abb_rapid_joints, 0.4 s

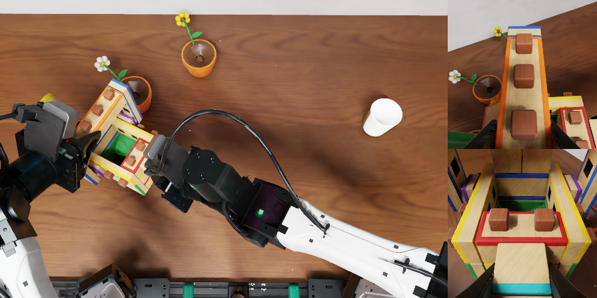R joints 62 86 61 -3 -1 -1, 226 156 247, 42 78 -46, 88 -47 0, 32. L joints 30 56 69 -62 49 40, 256 255 337, 76 -40 -50, -47 -88 0, 31. Camera 24 31 901, 34 0 -94, 0 -100 0
T_ROB_R: MoveAbsJ [62.3,85.8,61.2,-3.0,-0.7,-0.6], vmax, fine, tool0;
T_ROB_R: g_MoveTo 31.8;
T_ROB_L: MoveAbsJ [30.5,56.4,68.9,-61.8,48.7,40.1], vmax, fine, tool0;
T_ROB_L: g_MoveTo 31.3;

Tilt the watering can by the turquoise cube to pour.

T_ROB_R: MoveAbsJ [62.3,84.6,63.8,-2.5,-0.4,-0.6], vmax, fine, tool0;
T_ROB_R: g_MoveTo 30.5;
T_ROB_L: MoveAbsJ [30.1,56.5,69.0,-62.0,49.1,39.4], vmax, fine, tool0;
T_ROB_L: g_MoveTo 0.0;
